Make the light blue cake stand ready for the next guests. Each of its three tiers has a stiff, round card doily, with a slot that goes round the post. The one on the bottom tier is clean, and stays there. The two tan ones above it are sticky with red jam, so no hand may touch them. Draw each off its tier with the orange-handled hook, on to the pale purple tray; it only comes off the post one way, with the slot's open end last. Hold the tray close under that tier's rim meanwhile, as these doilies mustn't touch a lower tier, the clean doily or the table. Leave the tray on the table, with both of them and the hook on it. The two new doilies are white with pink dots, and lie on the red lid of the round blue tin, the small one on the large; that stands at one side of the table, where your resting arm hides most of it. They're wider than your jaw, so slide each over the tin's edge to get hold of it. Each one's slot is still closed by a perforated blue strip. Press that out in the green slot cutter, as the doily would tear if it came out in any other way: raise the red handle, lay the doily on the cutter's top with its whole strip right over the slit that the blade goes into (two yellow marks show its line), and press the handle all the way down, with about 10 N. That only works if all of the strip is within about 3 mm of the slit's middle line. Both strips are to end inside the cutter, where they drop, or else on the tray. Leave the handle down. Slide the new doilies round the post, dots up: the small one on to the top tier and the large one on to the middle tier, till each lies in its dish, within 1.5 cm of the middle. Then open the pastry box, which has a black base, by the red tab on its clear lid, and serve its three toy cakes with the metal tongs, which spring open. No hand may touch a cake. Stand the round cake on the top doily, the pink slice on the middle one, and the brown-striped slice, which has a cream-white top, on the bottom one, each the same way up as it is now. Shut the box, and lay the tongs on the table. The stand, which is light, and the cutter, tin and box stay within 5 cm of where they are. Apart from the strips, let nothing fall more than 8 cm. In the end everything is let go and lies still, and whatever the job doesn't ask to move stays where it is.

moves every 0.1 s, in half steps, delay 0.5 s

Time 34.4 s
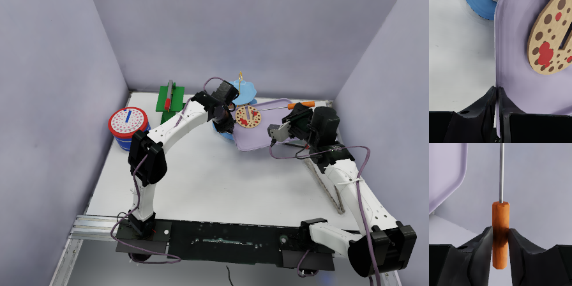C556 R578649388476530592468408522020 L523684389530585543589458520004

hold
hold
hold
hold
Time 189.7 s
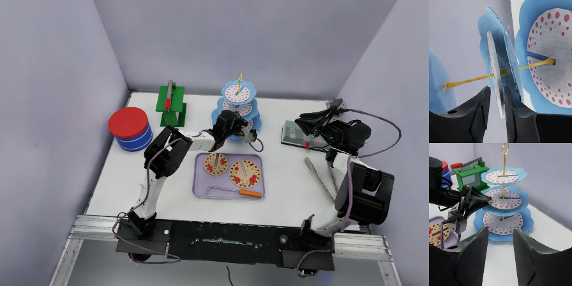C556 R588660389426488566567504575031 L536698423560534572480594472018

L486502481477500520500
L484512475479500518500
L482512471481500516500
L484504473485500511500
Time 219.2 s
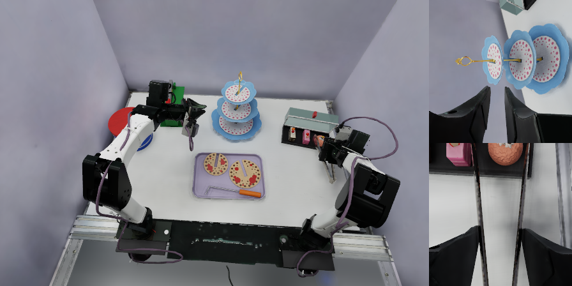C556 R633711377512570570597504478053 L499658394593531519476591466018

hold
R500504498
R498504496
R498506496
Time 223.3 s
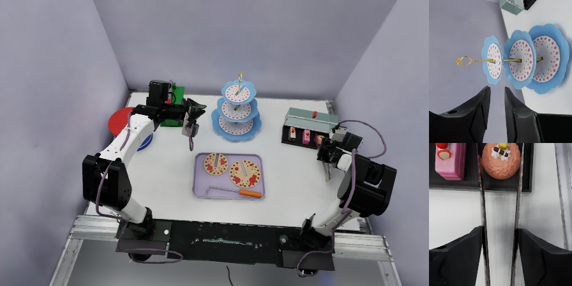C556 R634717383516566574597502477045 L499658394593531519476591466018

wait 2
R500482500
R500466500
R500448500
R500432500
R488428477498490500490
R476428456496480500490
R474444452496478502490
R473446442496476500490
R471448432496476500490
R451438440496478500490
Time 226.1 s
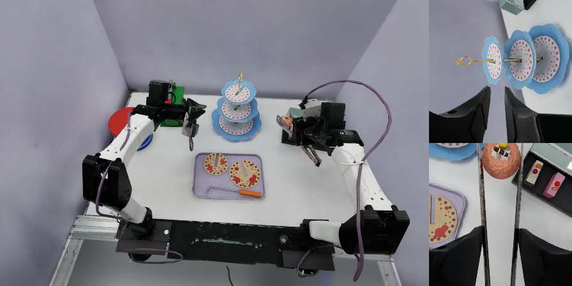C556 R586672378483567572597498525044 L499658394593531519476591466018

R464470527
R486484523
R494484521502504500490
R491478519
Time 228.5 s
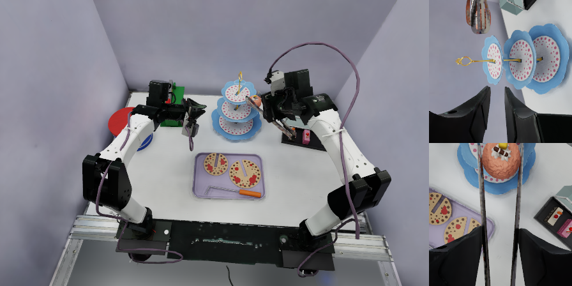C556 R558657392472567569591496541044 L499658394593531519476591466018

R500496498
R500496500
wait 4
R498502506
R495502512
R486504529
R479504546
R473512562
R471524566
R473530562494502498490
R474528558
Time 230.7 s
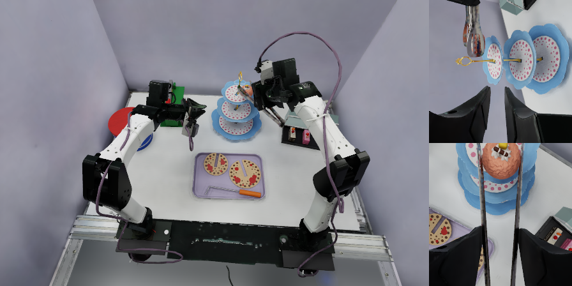C556 R551657407471565571591496541044 L499658394593531519476591466018

R500548502492500497490
R500538500494500496490
R500538500494500496490
R502542498492500497490
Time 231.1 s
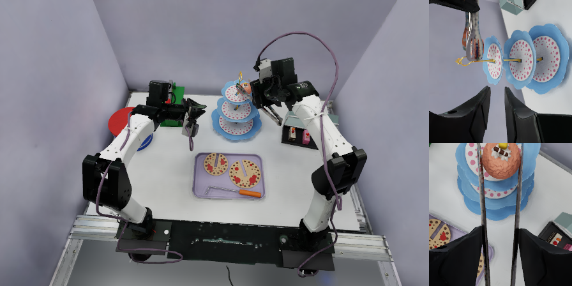C556 R550658409470563572591495541044 L499658394593531519476591466018

R502538498492500497490
R502532498494500498490
R502528498494500498490
R502528498494500498490
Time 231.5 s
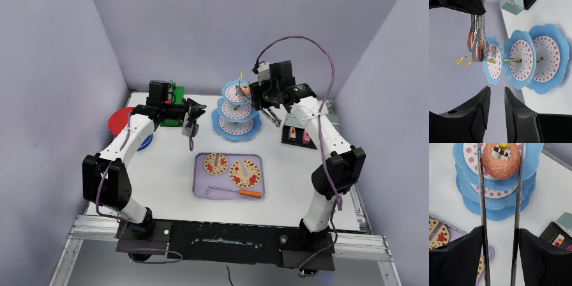C556 R550661410471563572591495541044 L499658394593531519476591466018

R502526498494502498490
R502524498494502498490
R502522498494500498490
R502516498
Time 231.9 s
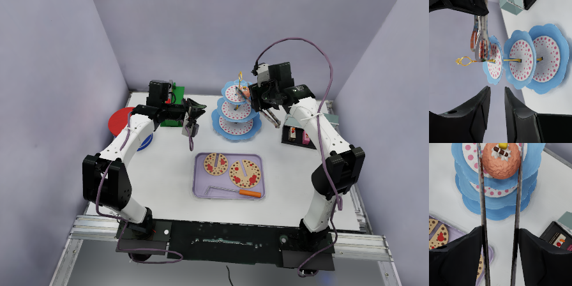C556 R550663410471564571591495541044 L499658394593531519476591466018

R502514498
R502512500
R502508500
hold
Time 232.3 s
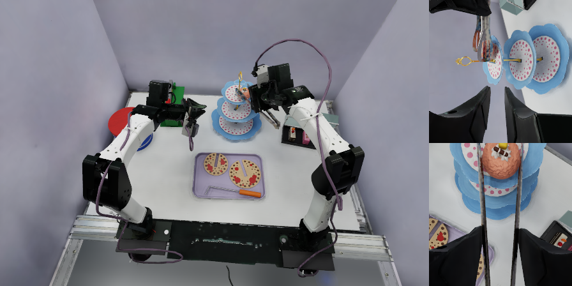C556 R550664410471565570591496541044 L499658394593531519476591466018

hold
hold
hold
hold
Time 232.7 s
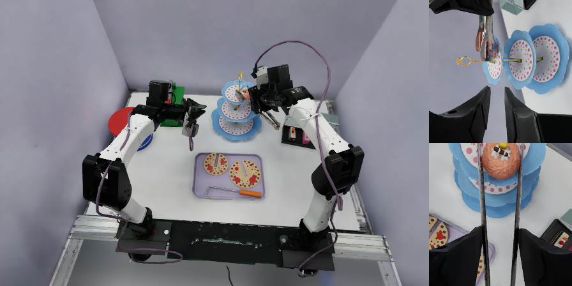C556 R550666409471566570591496541044 L499658394593531519476591466018

hold
hold
R502502502500502498514
R502502502500502498507
R500502502500500500505
R500500500500500500495
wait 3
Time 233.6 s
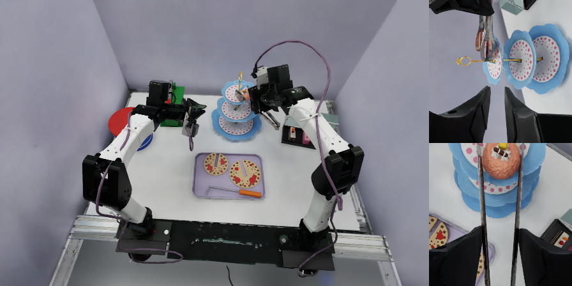C556 R550666410471566570591496541056 L499658394593531519476591466018

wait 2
R500484498
R500470498
R503458492498500500500
R505448488
R514454469
R521464456498500498500
R529474438
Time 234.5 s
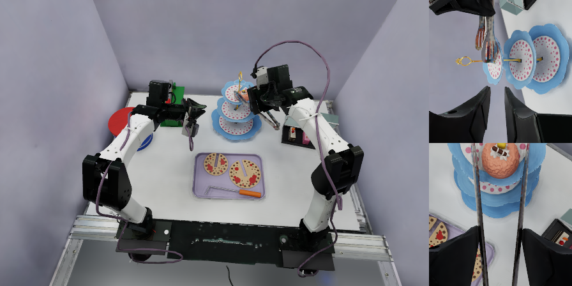C556 R550666410472566569591496541053 L499658394593531519476591466018

R536466423
R543458406
R547452404
R540462425
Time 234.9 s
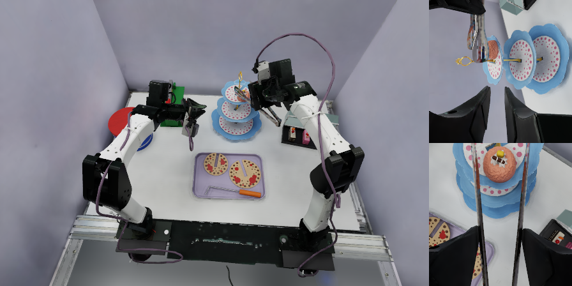C556 R550661409472566570591496541053 L499658394593531519476591466018

R547480434506506502500
R555500440506512504500
R568528447504520504500
R573526462510526505500
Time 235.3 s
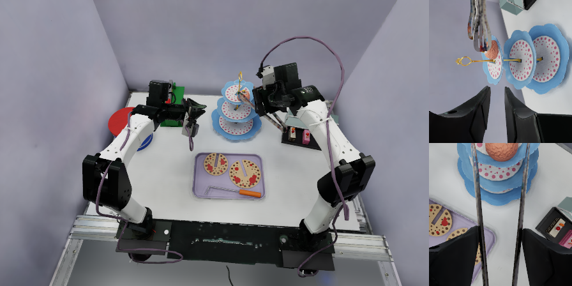C556 R555657398472567569591496540053 L499658394593531519476591466018

R565520481515528507500
R563528487513530507500
R563532489511530507500
R565538487511530507500
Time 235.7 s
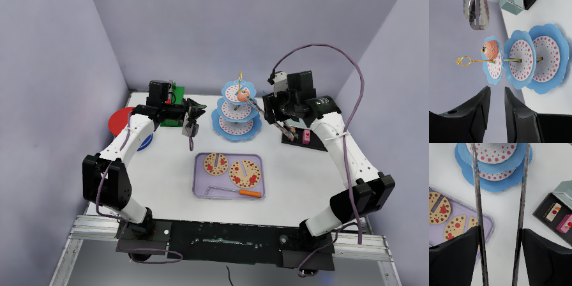C556 R563659387476567570593496536053 L499658394593531519476591466018

R547520490511524507500
R547520490512522505500
R552522492512524505500
R561538485510528505500
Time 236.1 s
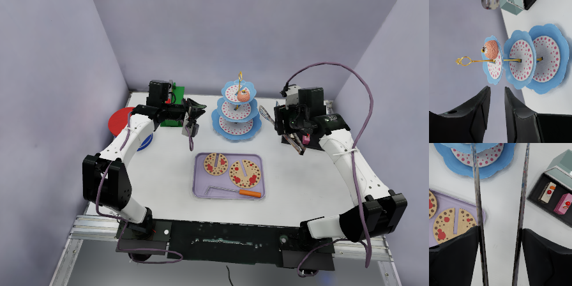C556 R572665383483566573597497525053 L499658394593531519476591466018

R549526488508524505500
R549524490508522505500
R554524492510524505500
R563538485510526505500
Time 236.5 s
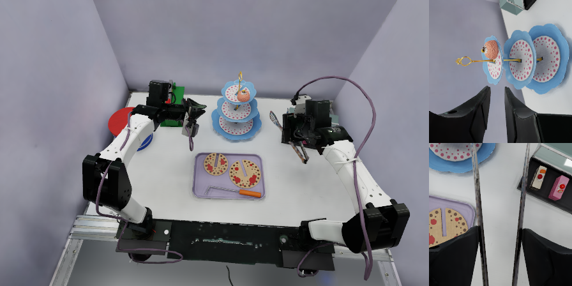C556 R581673380491565575599498513053 L499658394593531519476591466018

R547526488508522503500
R545526490510520503500
R550526492510522503500
R563540485510526503500
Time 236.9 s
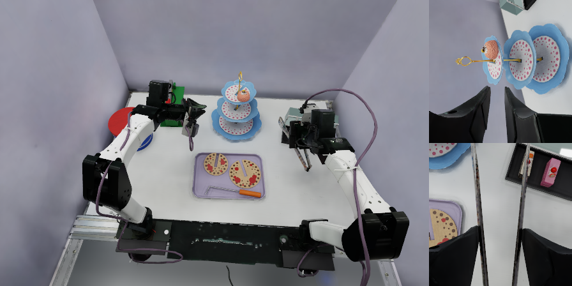C556 R589680377499565576600499502053 L499658394593531519476591466018

R549528488508522503500
R546528500510518501500
R549528510510518501500
R545526513510516501500
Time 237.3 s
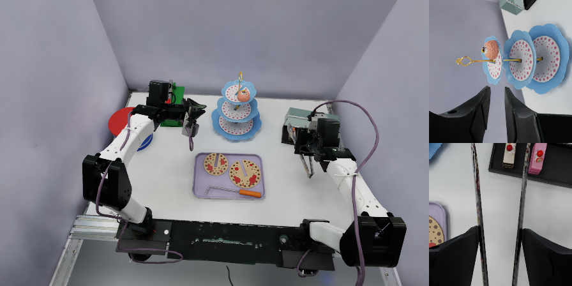C556 R598687374507565576600500490053 L499658394593531519476591466018

R538530529504512502500
R524524544504506502500
R516518551
R516508549506502502500
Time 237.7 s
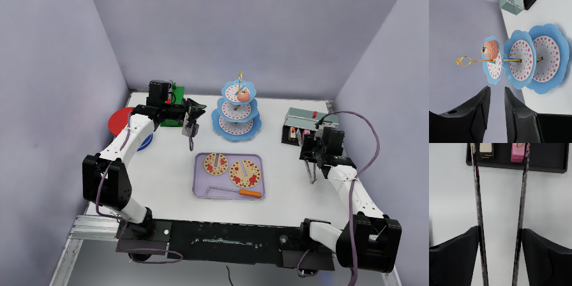C556 R606695371515564575598501479053 L499658394593531519476591466018

R514492549508502501500
R514484549510502499500
R512480547510502499500
R511480541510502499500
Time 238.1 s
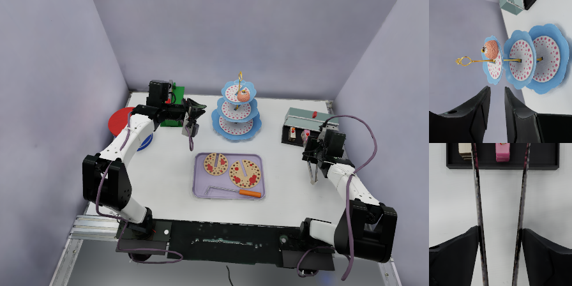C556 R612704374519567572596501473053 L499658394593531519476591466018

R509480533508502499500
R509480533508502501500
R509482533508500501500
R511484533508500501500
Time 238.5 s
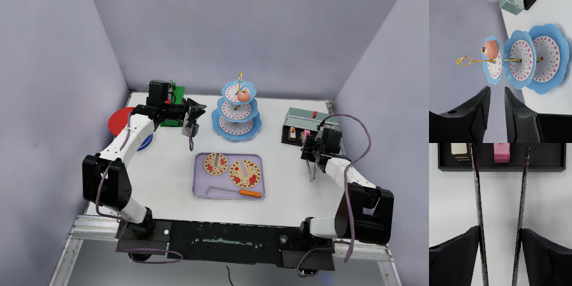C556 R613707377520568571596501473053 L499658394593531519476591466018

R508482529508502499500
R506478526508500499500
R504472524508500499500
R506472522510500499500
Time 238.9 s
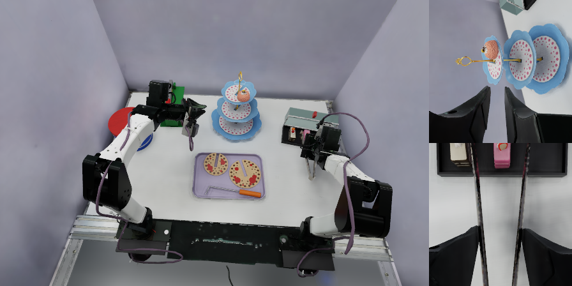C556 R614708380520568570596501472053 L499658394593531519476591466018

R506474520508500499500
R505478516508500499500
R503480516506500500500
R501486510
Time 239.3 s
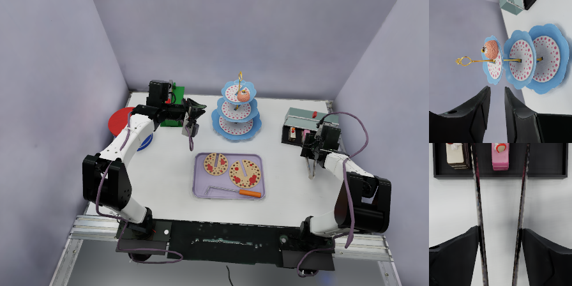C556 R615709381520569570596501472053 L499658394593531519476591466018

R498492506
hold
hold
hold
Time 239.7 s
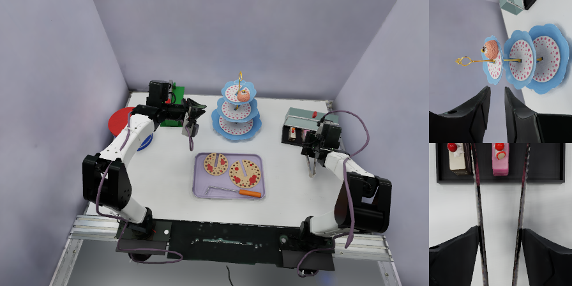C556 R615707383520567571596501472053 L499658394593531519476591466018

R501510508504498502485
R503518518508496499485
R503532518506496500489
R503544510
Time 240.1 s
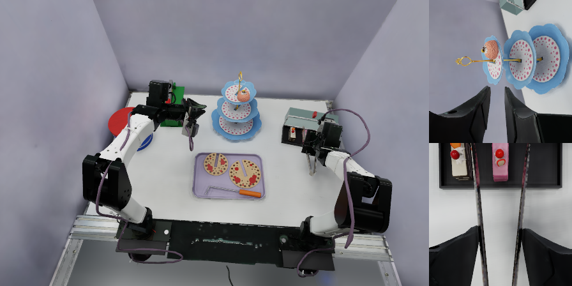C556 R615705384520566572596501472053 L499658394593531519476591466018

R500544498
R499546488
R499542484494496500500
R499542482494496500500
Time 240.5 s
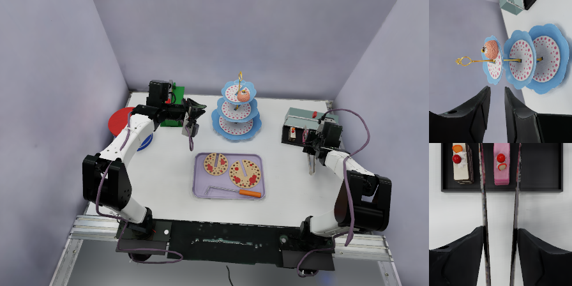C556 R616706386520564574596502473042 L499658394593531519476591466018

R497540482492496501500
R496542478492498499500
R494542478492498499500
R494544476492498499500
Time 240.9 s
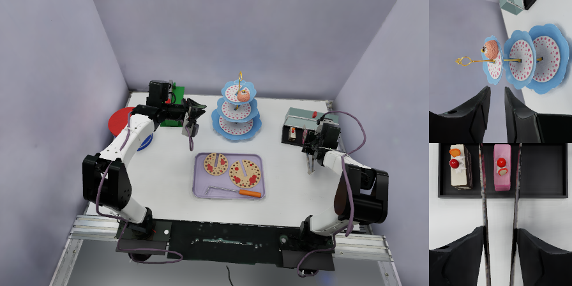C556 R616710388519563576596503473041 L499658394593531519476591466018

R496540476492498499500
R498534478492498499500
R498528480492498499500
R498524480494498498500
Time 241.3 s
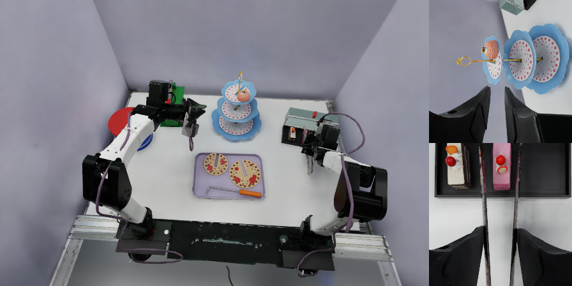C556 R616712388519563575596504473041 L499658394593531519476591466018

R496524480494498498500
R496524480494498498500
R497522482494498498500
R499514488
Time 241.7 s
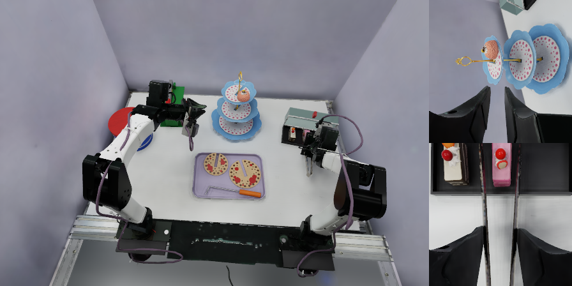C556 R616714388519564575596504473041 L499658394593531519476591466018

R500506494
hold
hold
hold
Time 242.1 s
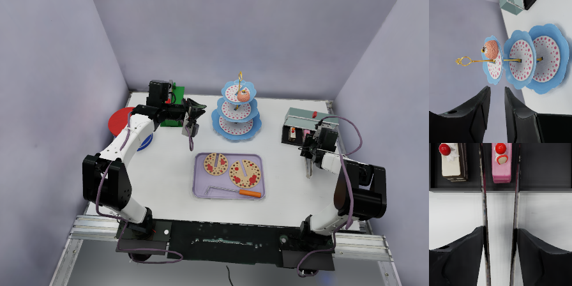C556 R616716386518565574596503473041 L499658394593531519476591466018

hold
R502500500500500500471
R502500500500500500471
R500500500500500500479
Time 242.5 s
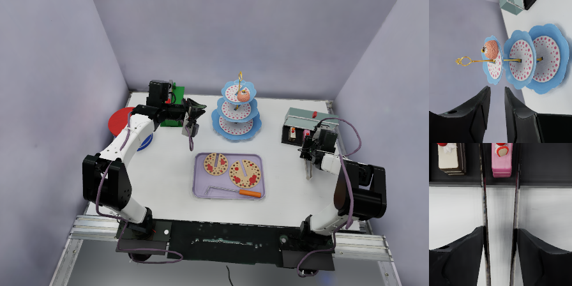C556 R616717385518566573596502474041 L499658394593531519476591466018

R500500500500500500484
R500500500498500500484
R500500500498500500484
hold
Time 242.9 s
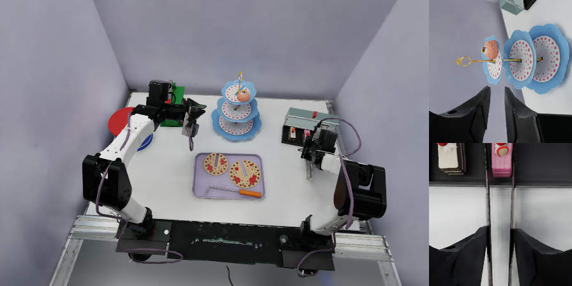C556 R616717385518566573597502474031 L499658394593531519476591466018

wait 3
R500482500
R500466500
R500452500
R500440500
R491440485500490500490
R482442473498480500490
R472442450498468502490
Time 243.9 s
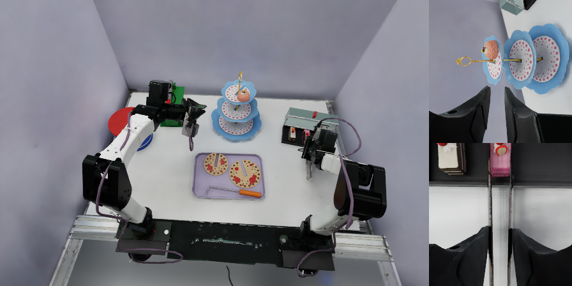C556 R616717385518566573597502474029 L499658394593531519476591466018

R467442434498458502490
R472456448500466502490
R460458451498466502490
R450466452494466502490
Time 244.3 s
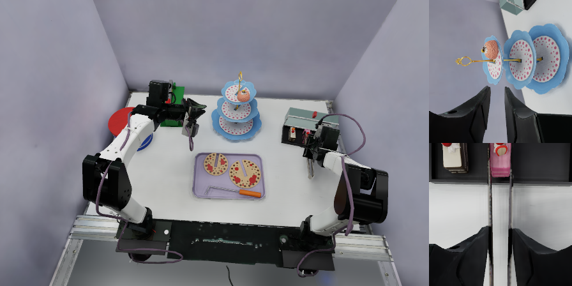C556 R615712383516569571597502476029 L499658394593531519476591466018

R425458464494462502490
R407438485500460502490
R388424511504456502490
R379414523504454502490
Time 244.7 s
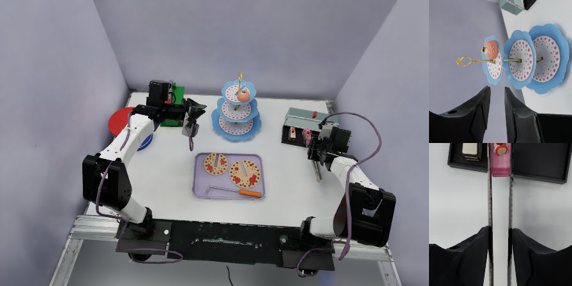C556 R614703377508567574599501488029 L499658394593531519476591466018

R380414525504454502490
R379418523504454500490
R394436526502462502490
R412450527502470502490
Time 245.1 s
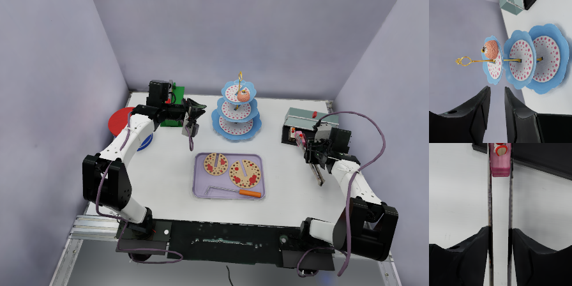C556 R605699372497570571600501504029 L499658394593531519476591466018

R430460528502478502490
R453468520504484502490
R462474523504490502490
R470480524504492504490
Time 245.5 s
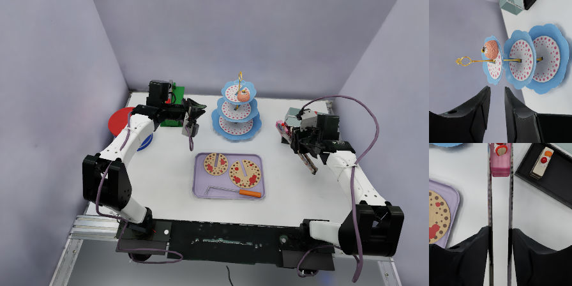C556 R587686377481568571596499527029 L499658394593531519476591466018

R470482530504494504490
R472482530506496504490
R472478528508496503490
R474474528510496503490
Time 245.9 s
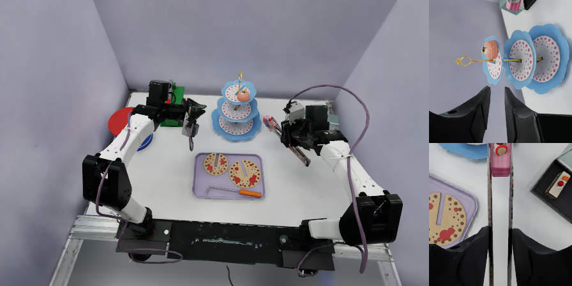C556 R578682381474568568593499537029 L499658394593531519476591466018

R476472532510498503490
R479472534510498503490
R479474534510500503490
R482474527510500505490
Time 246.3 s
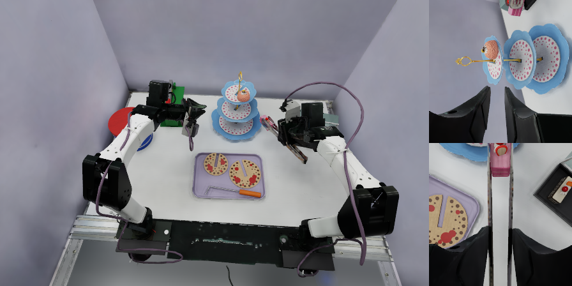C556 R575684384472570566592500539029 L499658394593531519476591466018

R484472521510500505490
R485470517510500505490
R487468517510500505490
R487468517510500505490
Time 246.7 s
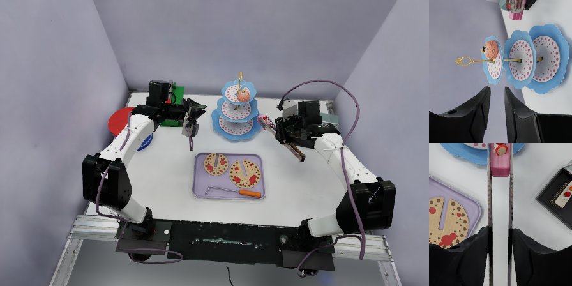C556 R574684386472570565591500540029 L499658394593531519476591466018

R487468517510500505490
R487474515510500505490
R489484509506500504490
R494492502
R498496500
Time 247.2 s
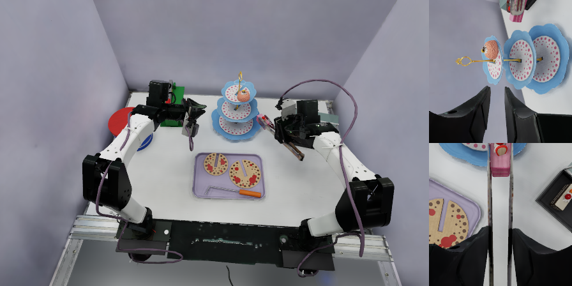C556 R573685387471570565591499541029 L499658394593531519476591466018

hold
hold
hold
hold
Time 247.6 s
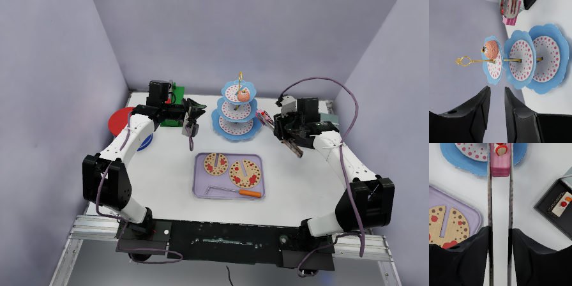C556 R572681389470567568591499541029 L499658394593531519476591466018

R498498506
R495498514502502500490
R487500533
R478508548
R473514560
R473516564
R475512564
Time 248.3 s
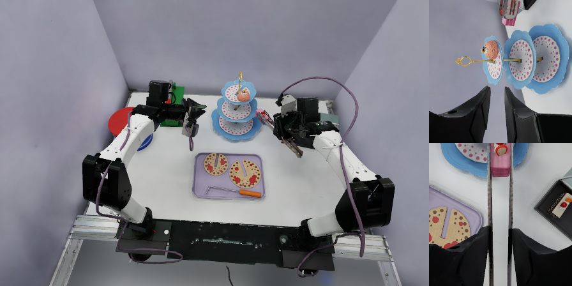C556 R571680390470566569591499540029 L499658394593531519476591466018

R475508564
R477508560
R476512556
R480516550
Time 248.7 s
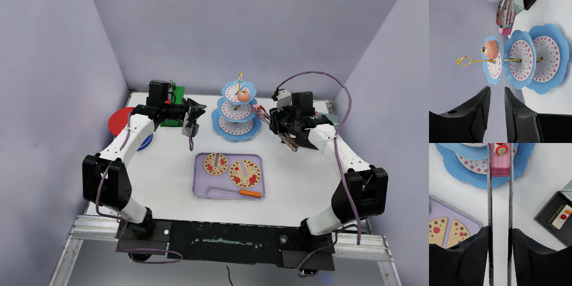C556 R568681397469566569591500541029 L499658394593531519476591466018

R482520548
R483522543
R485522539500502498490
R490518527
